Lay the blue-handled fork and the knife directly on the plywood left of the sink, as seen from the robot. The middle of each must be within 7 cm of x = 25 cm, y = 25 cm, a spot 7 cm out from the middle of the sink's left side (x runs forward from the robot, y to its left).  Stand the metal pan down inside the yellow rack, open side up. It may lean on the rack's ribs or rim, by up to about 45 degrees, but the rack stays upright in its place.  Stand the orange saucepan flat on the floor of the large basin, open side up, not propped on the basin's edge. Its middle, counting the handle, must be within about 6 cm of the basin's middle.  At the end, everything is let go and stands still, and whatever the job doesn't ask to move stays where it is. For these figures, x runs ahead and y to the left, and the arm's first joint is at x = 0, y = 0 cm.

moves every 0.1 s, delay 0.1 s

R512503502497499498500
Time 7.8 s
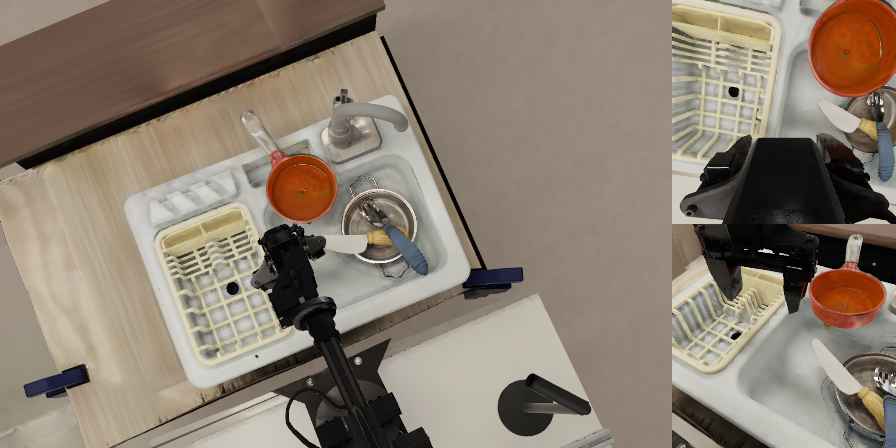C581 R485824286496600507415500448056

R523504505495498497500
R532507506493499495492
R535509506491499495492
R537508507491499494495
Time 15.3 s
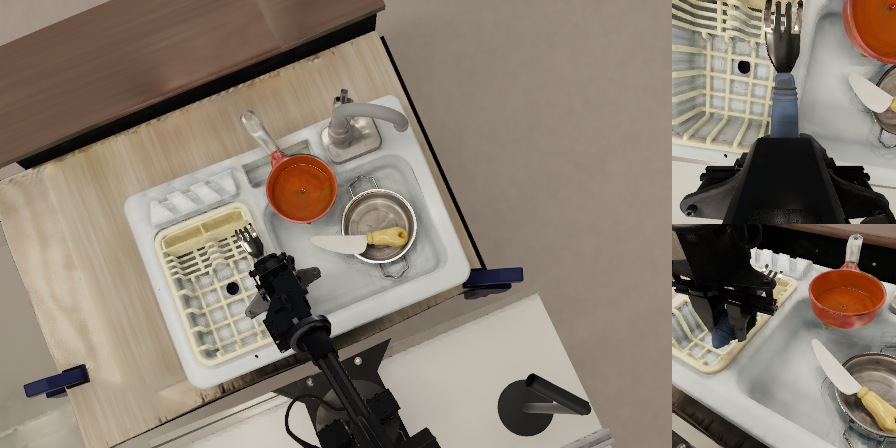C581 R482829275499600499415499447023

R471503491500504500490
R465503488500502499490
R476502495
R475502495502500500490
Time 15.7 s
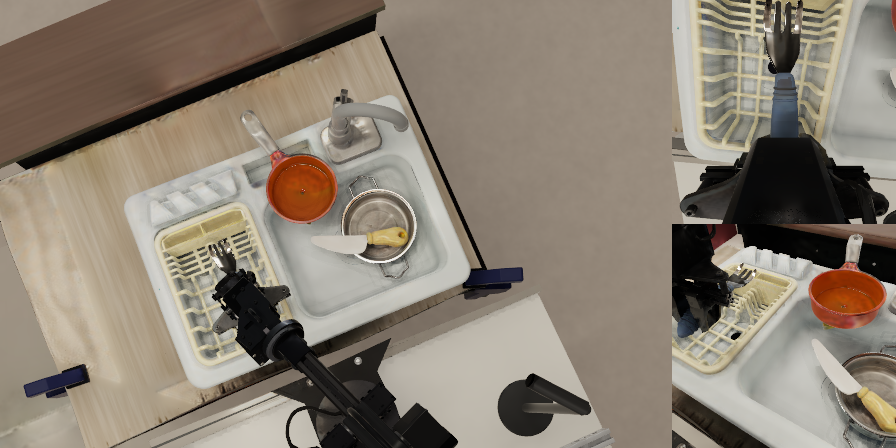C581 R472830270501600498413499451023

R469502493502503500490
R461502490502502501490
R475502495
R475502495501500500490
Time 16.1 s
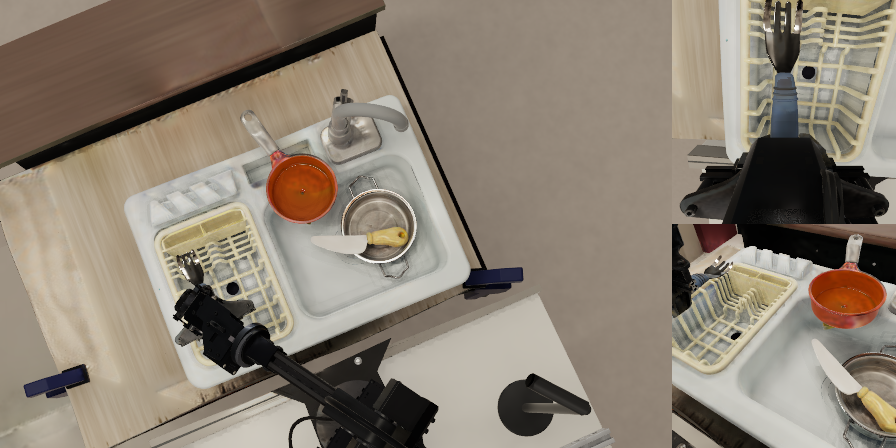C581 R462831266501600498411500455023

R468502492501503500490
R462503489501502500490
R475503494
R475504494501501500490
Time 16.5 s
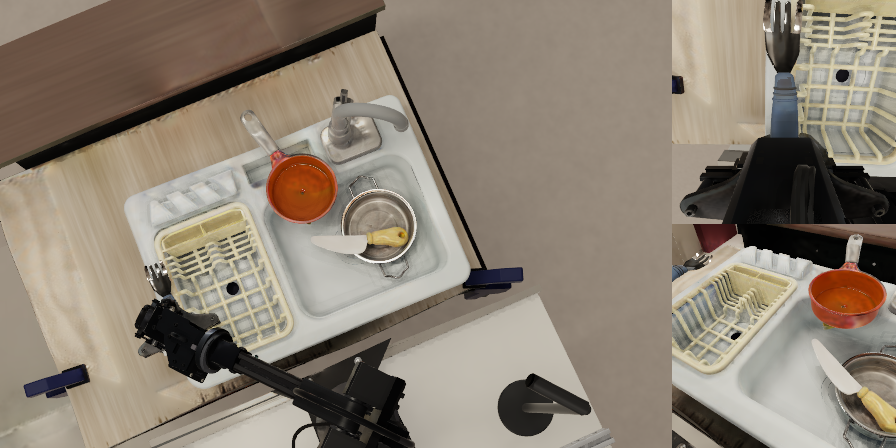C581 R451831263501600498409500459023

R469505492502504500490
R462507488502502500490
R475505493
R483517497501502500490
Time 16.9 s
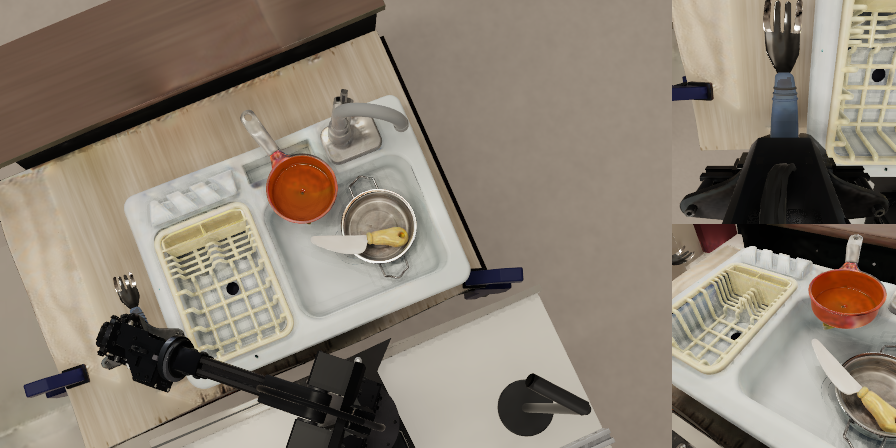C581 R441832259501600498407500463023

R482528498501505501490
R481532496501505500490
R488534497501503500490
R494534500
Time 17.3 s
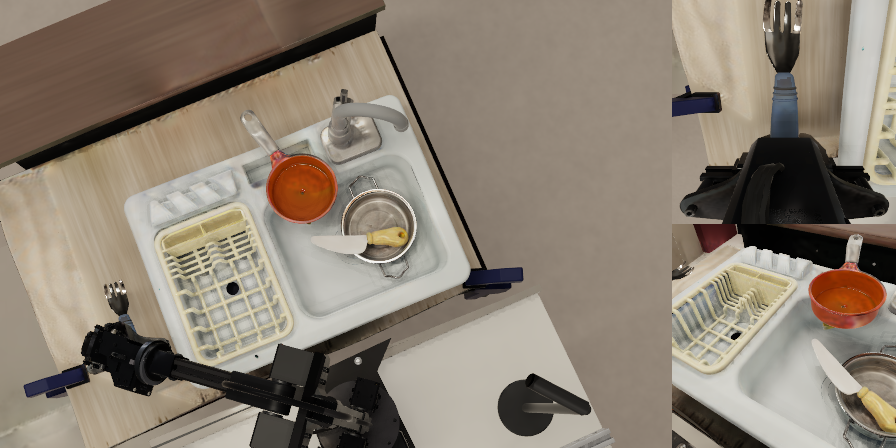C581 R434843258500600498405499469023

R499531501
R501527500
R501519500
R501516500
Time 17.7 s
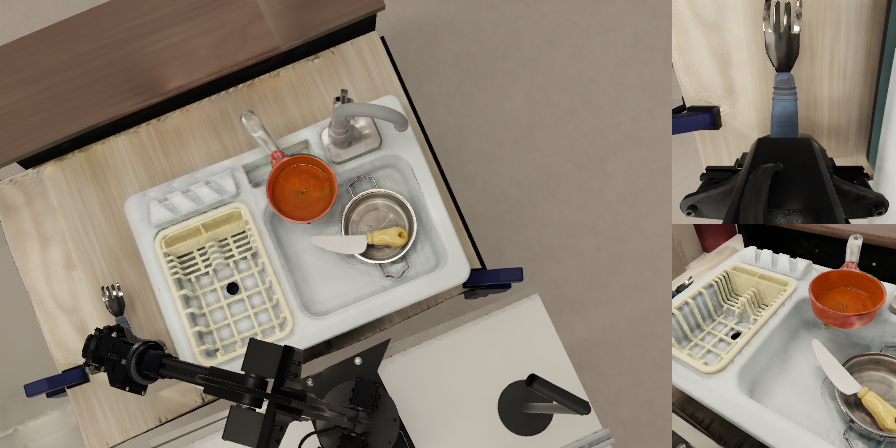C581 R433851259499600499405499469023

R501515501
R502516500
R502514500
R501512500
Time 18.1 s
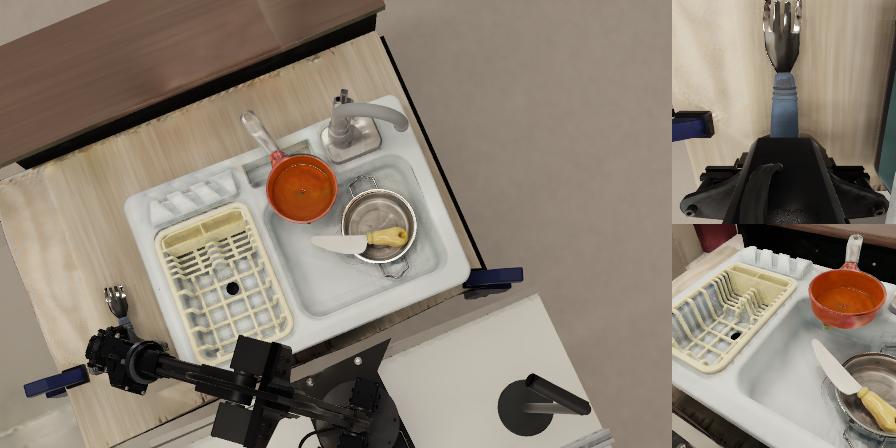C581 R433855259499600499405499469023

R501512500
R501512500
R501510500
R501507500501501499514
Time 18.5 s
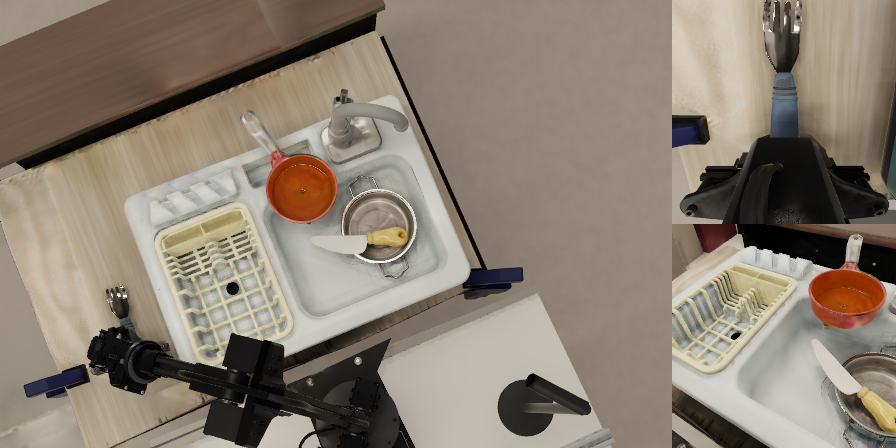C581 R433858259499600499405499469023

R501505501501501499514
R501504500500500500512
R501504500
R501504501
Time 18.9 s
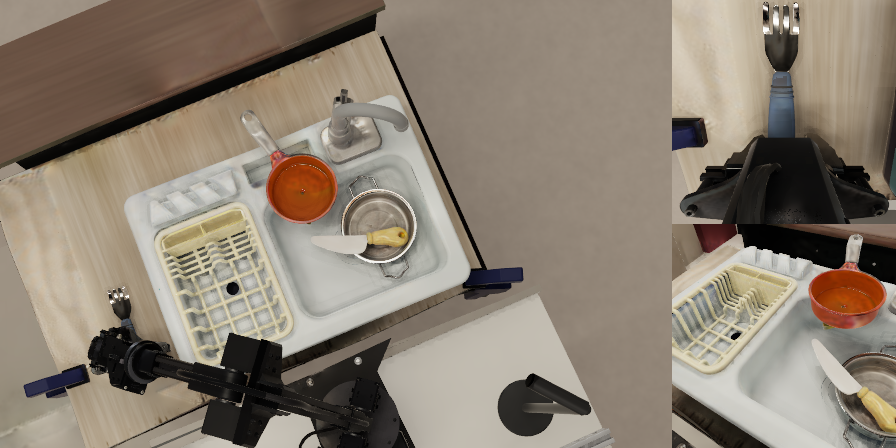C581 R433858259499600499405499470035

R501504500
R501502500
R501500501
R500499500
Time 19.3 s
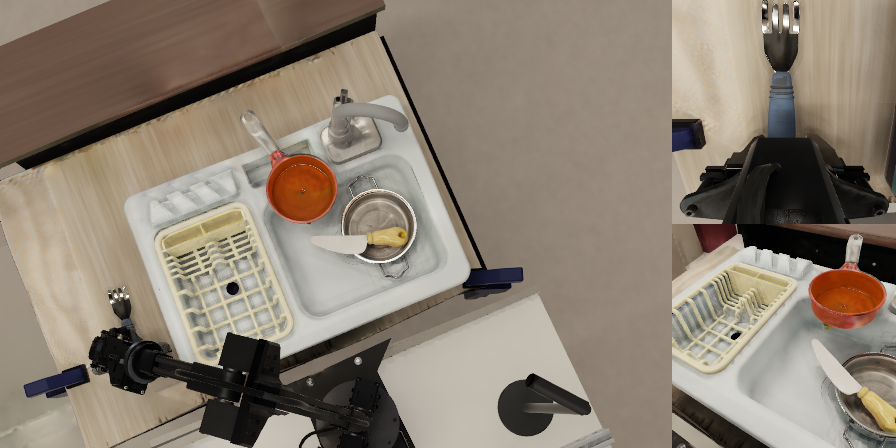C581 R433859259499600499405499470035

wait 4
R500488499
R501477498
R502460498501498500500
R499445499501497501500
R498447501502491503500
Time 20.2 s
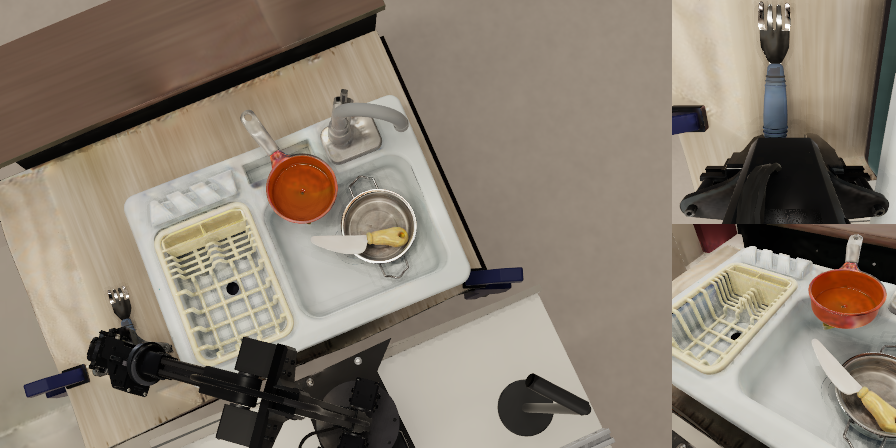C581 R436848257503600498405503469035

R498453503503485505500
R510465509503482505500
R521474514503482506500
R517484511502490504500
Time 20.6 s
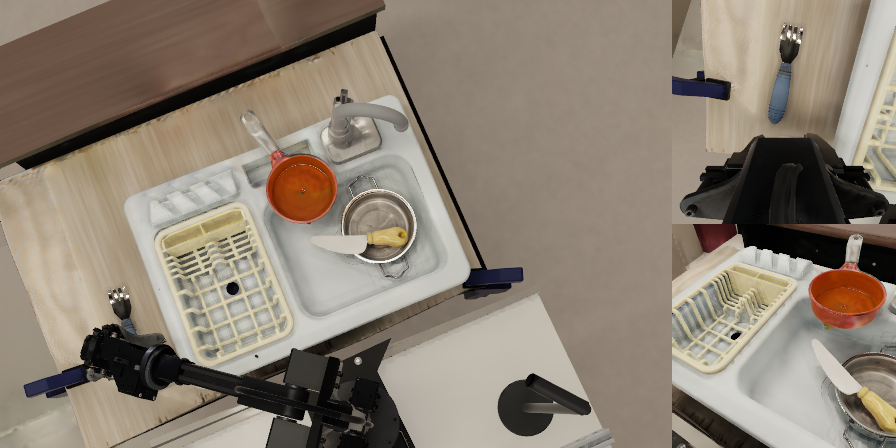C581 R437835259496600501414498449035

R522493513502493502500
R528496516502490502500
R534496520502490503500
R532496520501490504500
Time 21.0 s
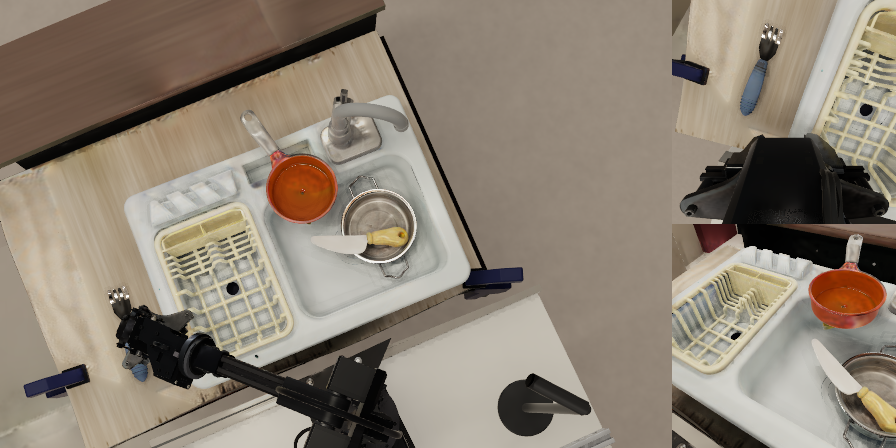C581 R449832266494600504425498434035

R532497519501490504500
R529497518501491505500
R530497517501490505500
R531497518500490505500
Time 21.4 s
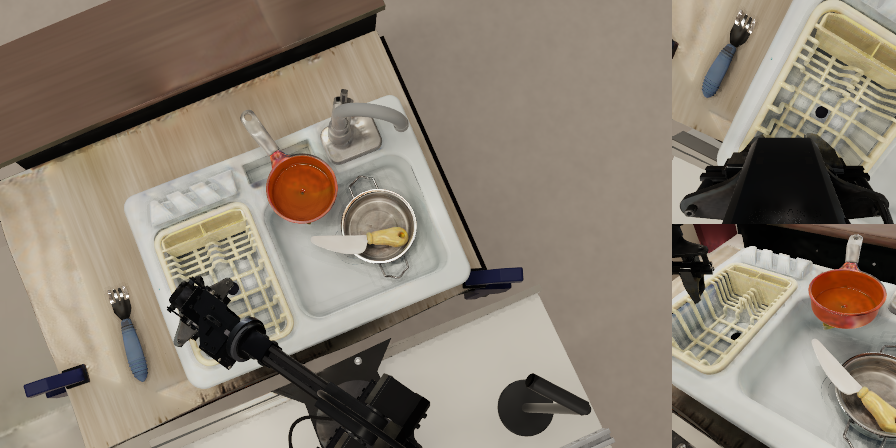C581 R462832273490599503440496420035

R530498517500491504500
R530498517500491504500
R531498517500490504500
R531498516500492504500
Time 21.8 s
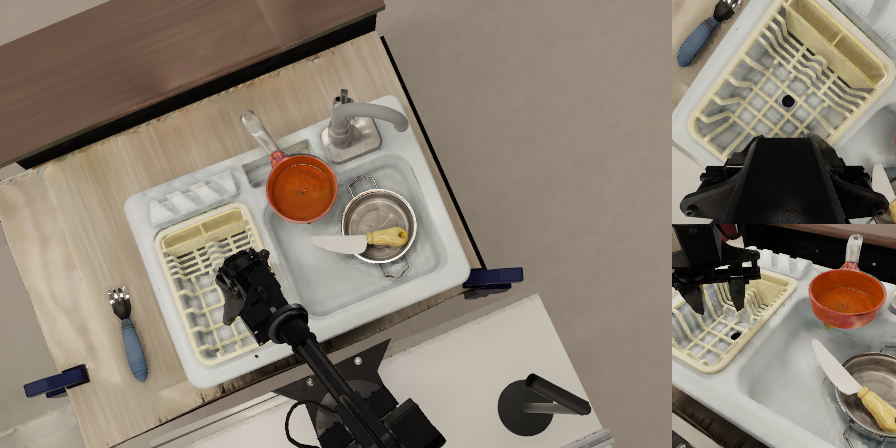C581 R474831281484599502456495411035

R531499515499491504500
R532498516499490504500
R530498516499491504500
R529498516499491504500
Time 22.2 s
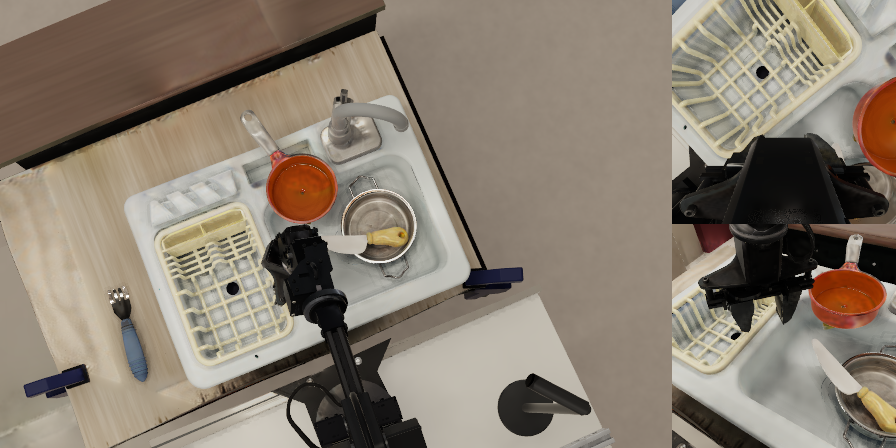C581 R486831285480598499470493405035

R530498519498490504500
R530498519498491504500
R529500518499492504500
R527502517499492503500
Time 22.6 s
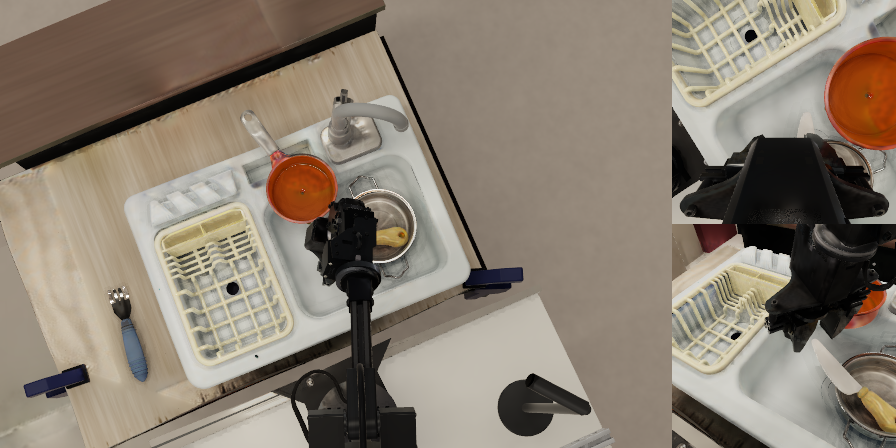C581 R499832292477597494489491401035

R523502515499493503500
R518501512499494503500
R512500507499496502500
R509501506499497501500
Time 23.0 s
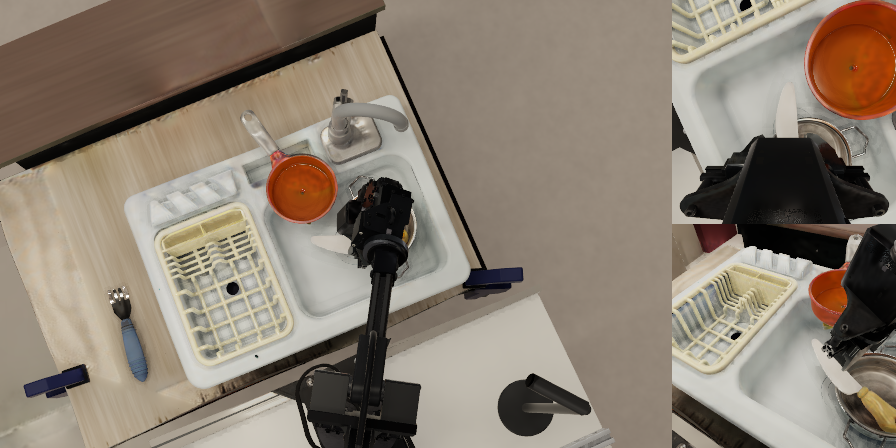C581 R507833296475596490498489401035

R509502507499496502500
R509502506499496502500
R508501505500497501500
R506501505500497501500
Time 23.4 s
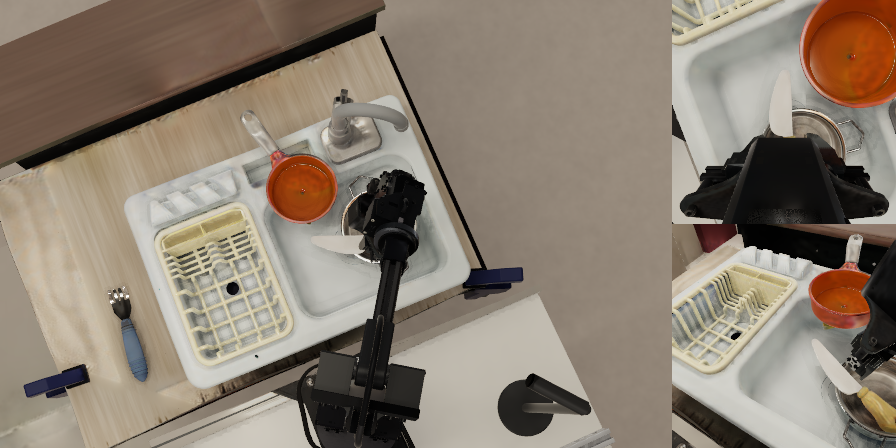C581 R509834298474596488503489401035

R507501505500497501500
R507501504499497501500
R506500504
R504499503
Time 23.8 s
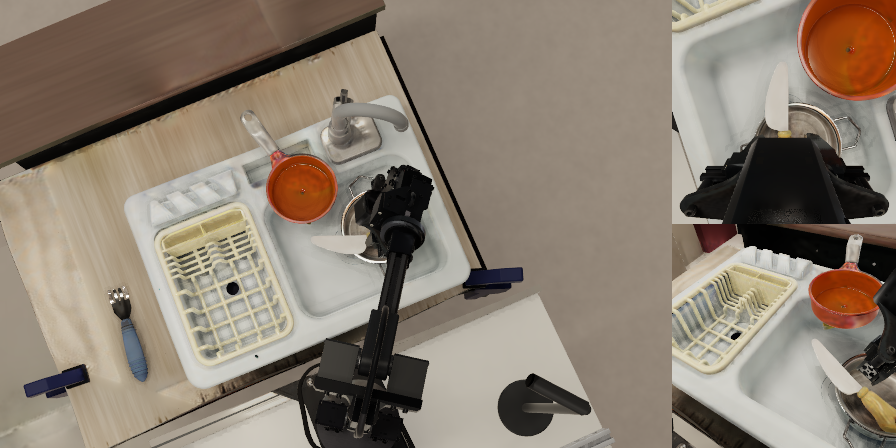C581 R511835299473595487507489401035

R503498502
R502498501
R502498501
R502498501
R502498501
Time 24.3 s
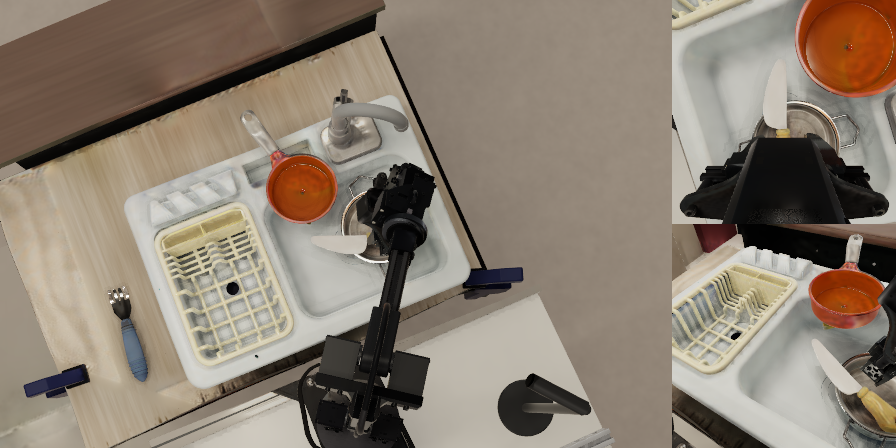C581 R512835299473595487507488401035

hold
hold
hold
hold
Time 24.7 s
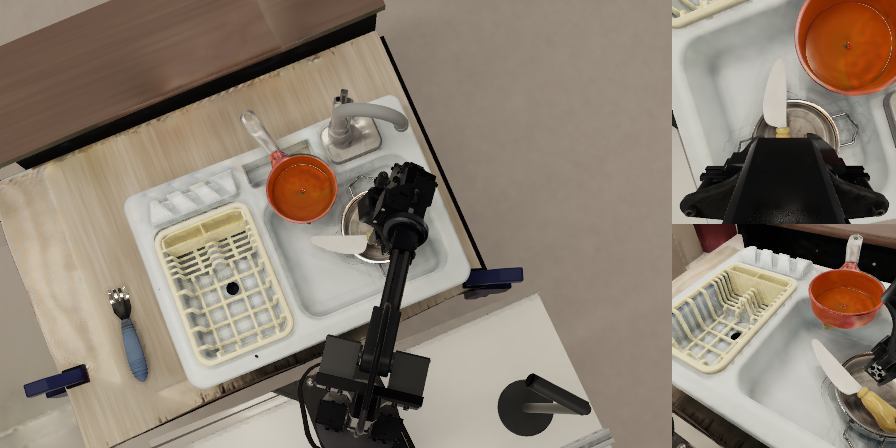C581 R512835299473595487507488401035

R501510499
R502520497
R502527496
R501529494
R500528494
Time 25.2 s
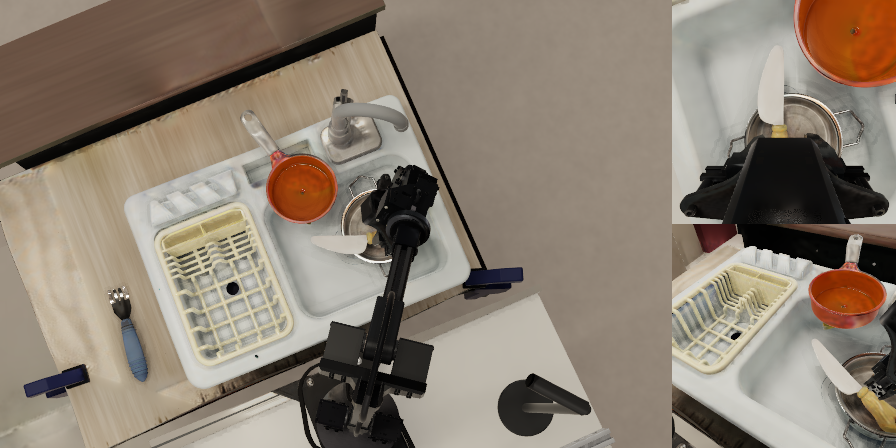C581 R513841300474596487509489401035

R499526495
R498517496
R498510497
R498504499501501501464
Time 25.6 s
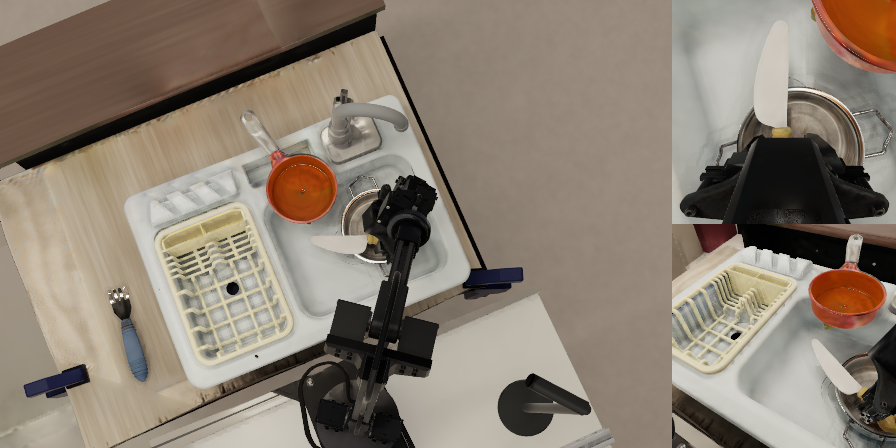C581 R514849298475596486510488401035

R498503499500501501464
R498502499500502501478
R498502499501502501478
R498502499500501501478
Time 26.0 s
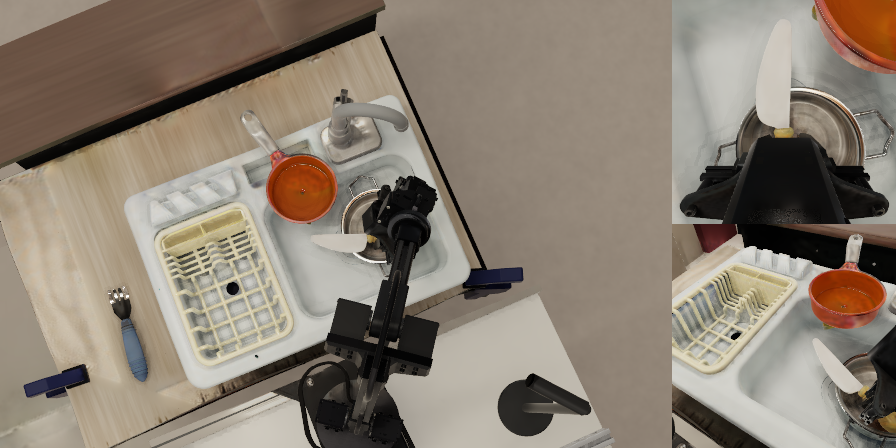C581 R514849298475596486510488401023

R497496500
R497488502
R497480503501501497490
R498476502501501494490
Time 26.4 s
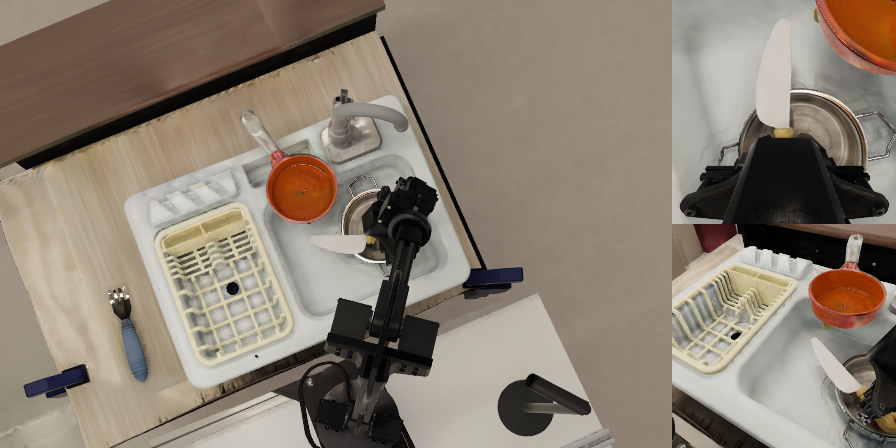C581 R513848297473595484507485401023

R496468502503499488490
R493464501503498483490
R487464499503497483490
R483466498503497486490
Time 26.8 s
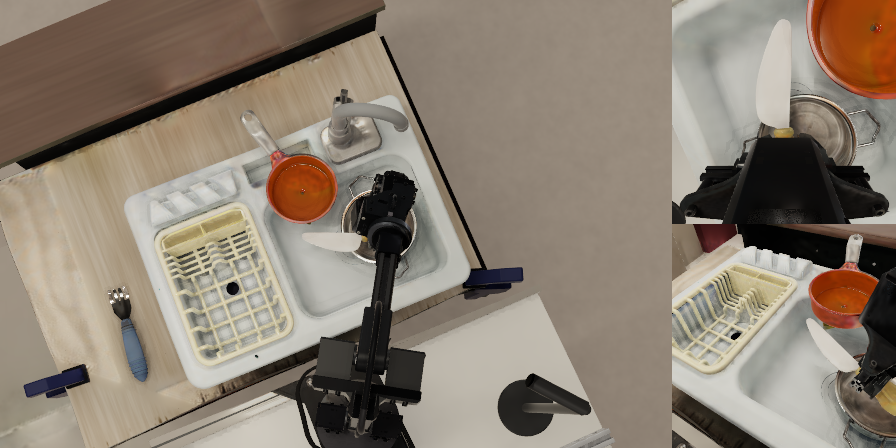C581 R511837297493598484504484401023

R489479499503498492490
R496490502503498498490
R500495502
R500495502
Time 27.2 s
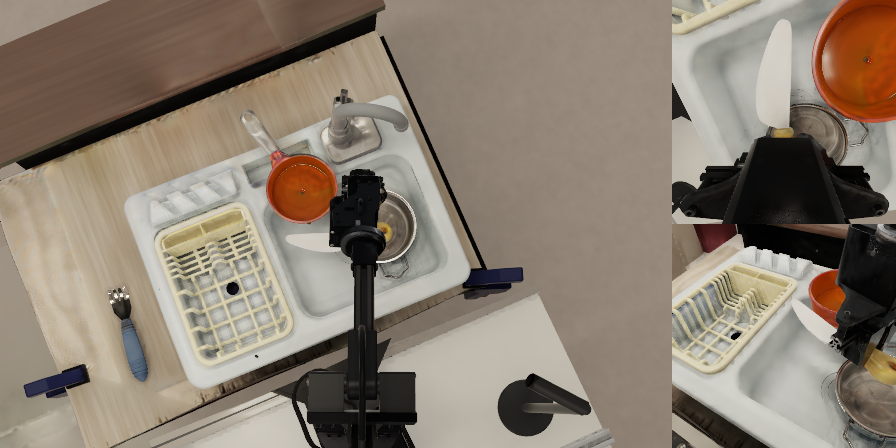C581 R508832296499599485505486401023

R500496501
R500496501
R500496501
R500498500
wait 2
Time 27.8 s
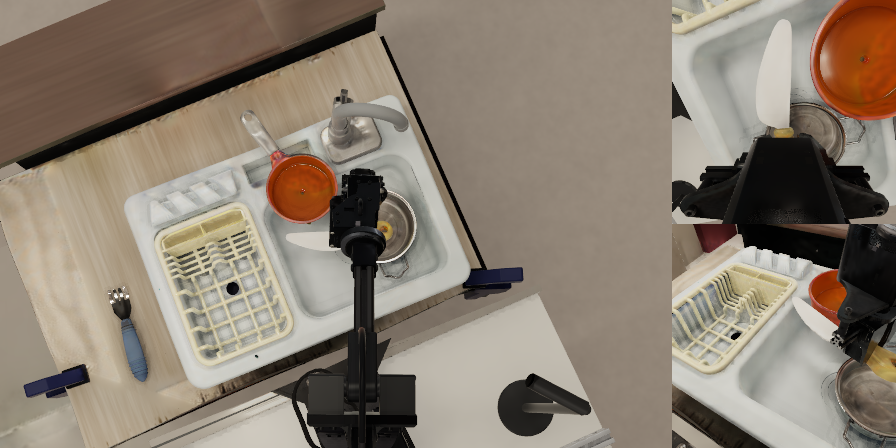C581 R508831296499599486506486401023

hold
R489500496500504500490
R479501493500508499490
R469502488500509500490
R464503486500510501490
R463505484499511501490
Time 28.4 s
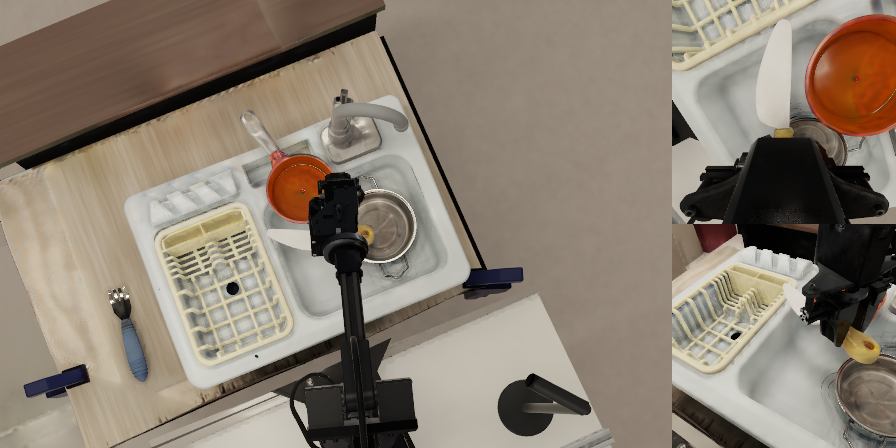C581 R499830294501599488491488401023

R474504489499507501490
R474504490500506501490
R468504488500510501490
R462505484500511502490
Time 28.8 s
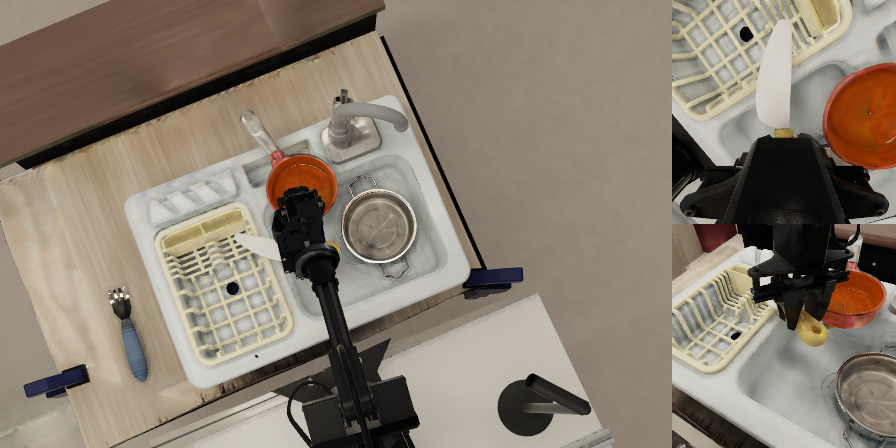C581 R487831290500599487478487403023

R474504489500507502490
R474504489500507502490
R468504487500511501490
R462505484499511501490
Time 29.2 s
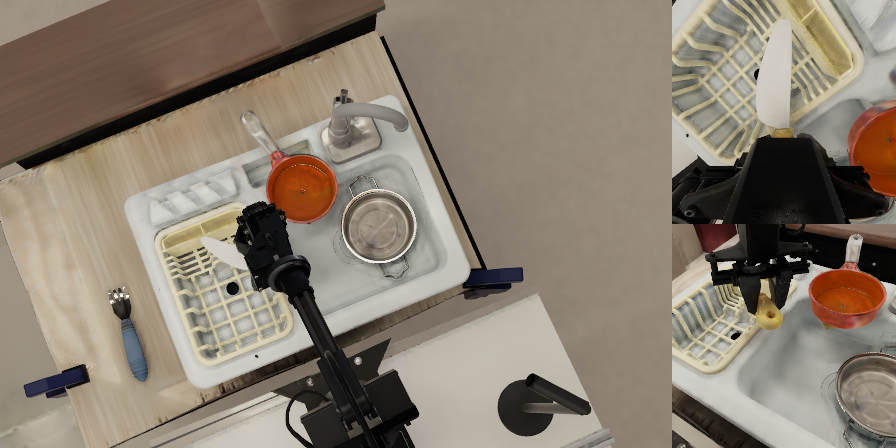C581 R476831286498599489465489407023

R473505490499507502490
R473504490500507502490
R468505489499511501490
R461505486499510501490
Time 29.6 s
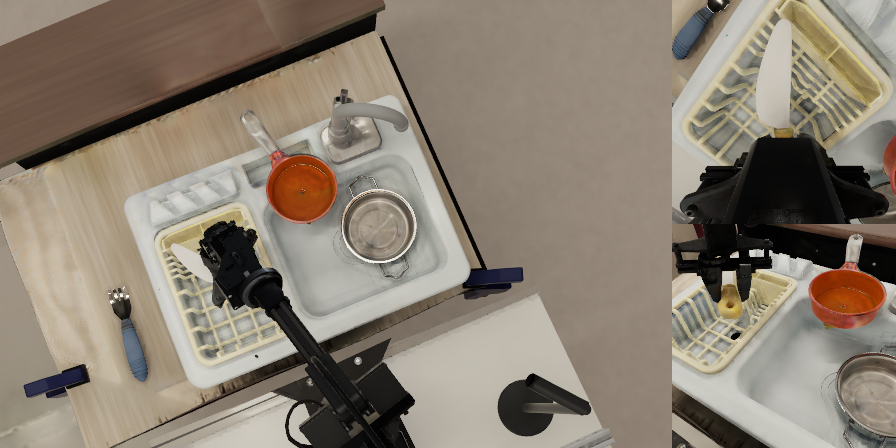C581 R467832282496599490454489412023

R472505491499507501490
R472505490500507501490
R467504489500511501490
R461505486499511501490
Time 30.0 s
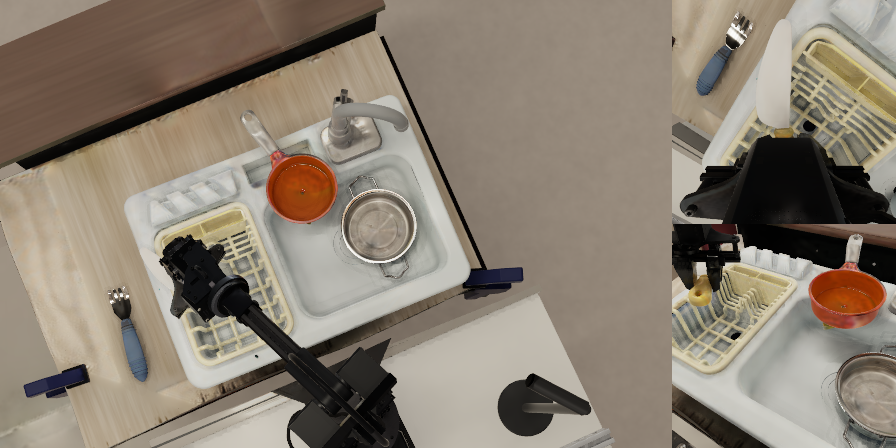C581 R454832278495599491441490420023

R473505490499507501490
R473505490499507501490
R467505488499511501490
R461506485500511501490
